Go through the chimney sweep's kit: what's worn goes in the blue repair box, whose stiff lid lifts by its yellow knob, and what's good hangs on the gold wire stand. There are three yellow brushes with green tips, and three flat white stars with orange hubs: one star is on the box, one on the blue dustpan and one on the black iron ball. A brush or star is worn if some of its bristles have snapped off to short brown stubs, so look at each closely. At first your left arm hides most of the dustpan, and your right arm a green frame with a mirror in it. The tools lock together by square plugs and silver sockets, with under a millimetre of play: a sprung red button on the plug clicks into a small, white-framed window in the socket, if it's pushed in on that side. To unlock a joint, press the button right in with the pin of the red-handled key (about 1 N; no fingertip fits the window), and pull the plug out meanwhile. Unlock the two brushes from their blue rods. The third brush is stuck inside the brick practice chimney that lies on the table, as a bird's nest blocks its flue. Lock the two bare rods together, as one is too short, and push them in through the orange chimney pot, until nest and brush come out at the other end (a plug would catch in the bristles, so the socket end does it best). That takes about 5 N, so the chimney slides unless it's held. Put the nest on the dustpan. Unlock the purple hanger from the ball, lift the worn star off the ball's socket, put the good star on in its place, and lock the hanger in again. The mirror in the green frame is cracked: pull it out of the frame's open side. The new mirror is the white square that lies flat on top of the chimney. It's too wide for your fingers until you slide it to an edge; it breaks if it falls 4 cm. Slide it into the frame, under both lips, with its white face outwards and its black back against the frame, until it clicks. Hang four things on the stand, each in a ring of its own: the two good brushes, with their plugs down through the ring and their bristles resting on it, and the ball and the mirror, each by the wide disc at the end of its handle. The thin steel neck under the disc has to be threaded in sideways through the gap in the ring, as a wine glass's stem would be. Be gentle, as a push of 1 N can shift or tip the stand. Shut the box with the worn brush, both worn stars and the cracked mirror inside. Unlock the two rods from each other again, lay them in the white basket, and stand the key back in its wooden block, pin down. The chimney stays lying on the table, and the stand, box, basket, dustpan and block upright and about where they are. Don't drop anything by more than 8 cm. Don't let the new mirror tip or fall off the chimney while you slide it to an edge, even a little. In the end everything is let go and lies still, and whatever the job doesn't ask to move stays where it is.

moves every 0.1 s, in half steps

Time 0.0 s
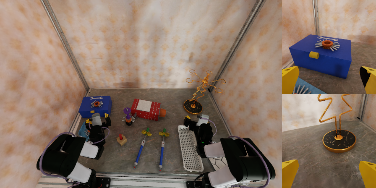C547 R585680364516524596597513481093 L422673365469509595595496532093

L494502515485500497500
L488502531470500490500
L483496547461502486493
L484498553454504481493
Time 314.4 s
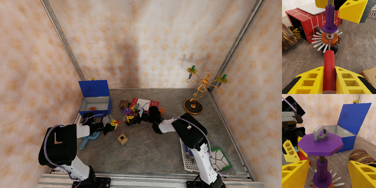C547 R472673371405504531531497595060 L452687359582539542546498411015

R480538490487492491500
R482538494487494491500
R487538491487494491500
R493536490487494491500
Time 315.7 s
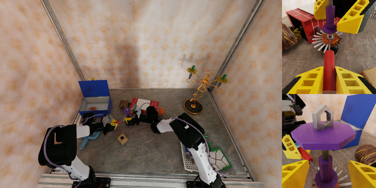C547 R469678370405510528528501596060 L452687359582539542547499412015

hold
hold
R500500500500500500460
R500500500500500500460
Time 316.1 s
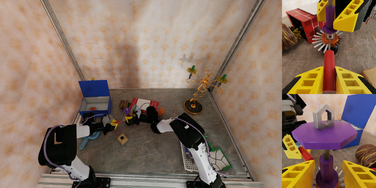C547 R469678370404510528528501596031 L452687359582539542547499412015

R500500500500500500465
R500500500500500500485
R502500501500502500492
R502500501500502500492
R502500501500502500492
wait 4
L506504502
L512504504
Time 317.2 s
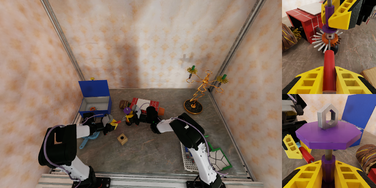C547 R469678370404510527528501596015 L453687359582539542546499411015

L515506506
L514506508
L507506510
L502506511
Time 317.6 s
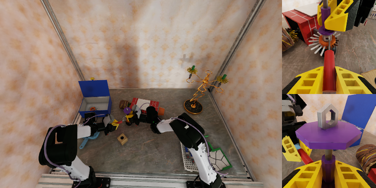C547 R469678370404510527528501596015 L454687359582539541545499411015

L500506510
L500506510
L501508508
L500508507
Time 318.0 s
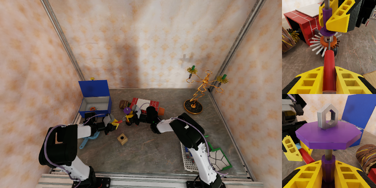C547 R469678370404510527528501596015 L455687360582539542546499411015

L499508504
L499508502
hold
hold
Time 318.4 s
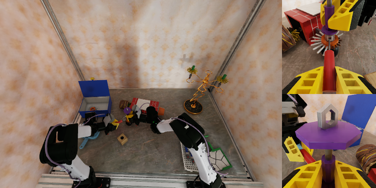C547 R469678370404510527528501596015 L454688360582539543547499412015

hold
L504500501
L506500502
L508500503
L506500505
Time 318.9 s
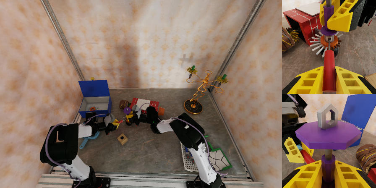C547 R469678369404509528528501596015 L455688361582539542546499411015

L506500505
L508500506
L508498506
L508500506
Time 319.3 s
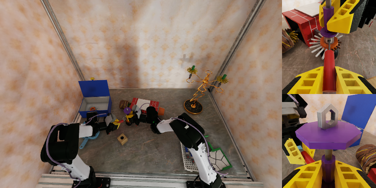C547 R469678369404509528528501596015 L457688361582539542546499411015

L507500508
L507500508
L508500506
L510498507
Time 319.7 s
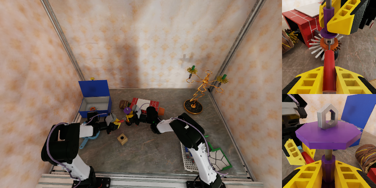C547 R469678370405509528529501596015 L457688362582539542547498412015

L500500500
hold
hold
hold
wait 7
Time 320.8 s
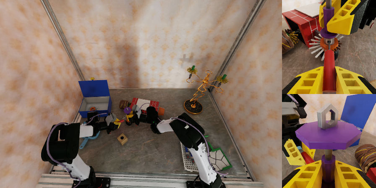C547 R469678370405509529529501596015 L457688362582539543547499412015

hold
hold
L498500499
hold
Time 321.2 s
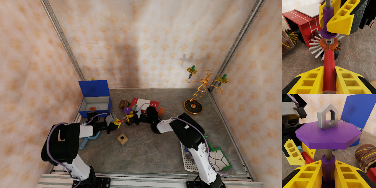C547 R469678370405509529529501596015 L457688362582539543546499411015

hold
L497500498
hold
R500496500
R500490500502500501490
